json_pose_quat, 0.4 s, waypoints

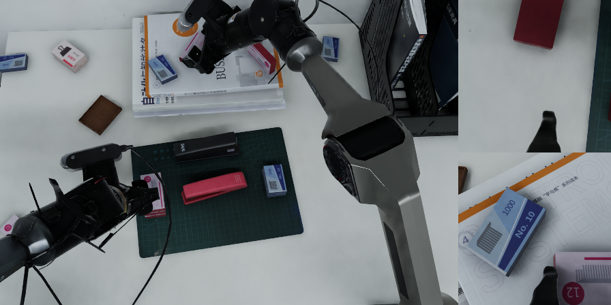R 524 27 101, 30 56 -77, 87 -49 -2, 68. L 227 163 84, 32 9 -94, 21 -98 -2, 62. Camera -3 -10 854, 38 -2 -93, -3 -100 0
{"right": {"position": [0.524, 0.027, 0.101], "rotation": [0.179, -0.815, -0.471, -0.289], "gripper": 0.068}, "left": {"position": [0.227, 0.163, 0.084], "rotation": [0.028, -0.980, -0.104, -0.168], "gripper": 0.062}}

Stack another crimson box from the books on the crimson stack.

{"right": {"position": [0.420, 0.059, 0.137], "rotation": [0.214, -0.751, -0.564, -0.268], "gripper": 0.062}, "left": {"position": [0.192, 0.287, 0.084], "rotation": [0.057, -0.936, -0.310, -0.159], "gripper": 0.063}}
